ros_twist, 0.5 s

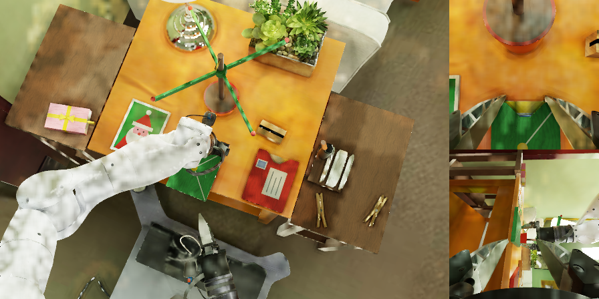R 296 29 35, 78 62 -7, 5 5 100, 65. L 496 111 15, 26 1 -97, 2 -100 0, 76. Camera 224 -60 1336, 20 9 -98, 39 -92 0

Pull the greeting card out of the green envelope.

right_twist: {linear: {x: 0.051, y: 0.046, z: 0.002}, angular: {x: 0.00, y: 0.00, z: 0.00}}
right_gripper: {position: 0.064}
left_twist: {linear: {x: -0.041, y: 0.009, z: 0.102}, angular: {x: -0.22, y: 0.10, z: -0.21}}
left_gripper: {position: 0.070}
